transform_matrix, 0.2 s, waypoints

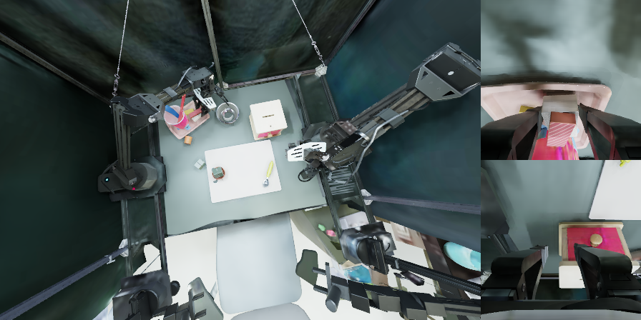R -3 -266 130, 50 1 -87, -1 100 0, 30. L 296 145 23, -21 41 -89, -89 -46 0, 37. Camera -122 3 715, 16 -3 -99, -20 -98 0
right matrix: -0.868 -0.010 0.496 -0.003 -0.007 1.000 0.008 -0.266 -0.496 0.004 -0.869 0.130; gripper: 0.030
left matrix: 0.402 -0.890 -0.213 0.296 -0.790 -0.455 0.410 0.145 -0.462 0.004 -0.887 0.023; gripper: 0.037

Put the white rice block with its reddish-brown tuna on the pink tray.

right matrix: -0.868 -0.010 0.496 -0.003 -0.007 1.000 0.007 -0.266 -0.496 0.003 -0.868 0.130
left matrix: 0.412 -0.884 -0.220 0.295 -0.785 -0.467 0.408 0.144 -0.463 0.005 -0.886 0.019; gripper: 0.020
